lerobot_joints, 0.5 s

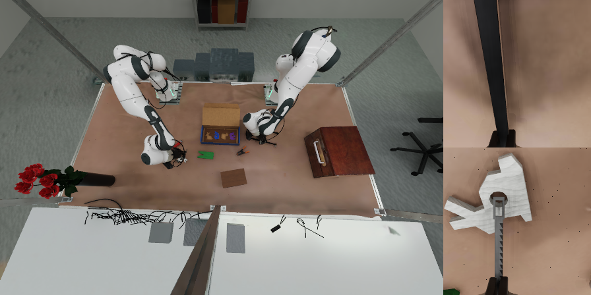R joints 7 43 9 -91 20 116 43, 574 -283 57, -36 33 -87, -66 -75 -1, 6. L joints -6 29 -25 -128 63 122 26, 457 386 28, 15 56 -81, -96 27 0, 9. Camera 854 35 1063, -31 -2 -95, -2 100 -1
{"right_j1.pos": 6.9, "right_j2.pos": 43.1, "right_j3.pos": 8.8, "right_j4.pos": -91.4, "right_j5.pos": 20.3, "right_j6.pos": 116.3, "right_j7.pos": 43.0, "right_grip.pos": 7, "left_j1.pos": -6.1, "left_j2.pos": 29.5, "left_j3.pos": -24.6, "left_j4.pos": -128.0, "left_j5.pos": 62.8, "left_j6.pos": 122.2, "left_j7.pos": 25.9, "left_grip.pos": 10}

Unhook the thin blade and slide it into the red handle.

{"right_j1.pos": 7.3, "right_j2.pos": 42.8, "right_j3.pos": 9.5, "right_j4.pos": -92.2, "right_j5.pos": 20.5, "right_j6.pos": 116.1, "right_j7.pos": 43.9, "right_grip.pos": 0, "left_j1.pos": -6.2, "left_j2.pos": 30.9, "left_j3.pos": -24.3, "left_j4.pos": -127.3, "left_j5.pos": 63.9, "left_j6.pos": 122.5, "left_j7.pos": 25.4, "left_grip.pos": 0}
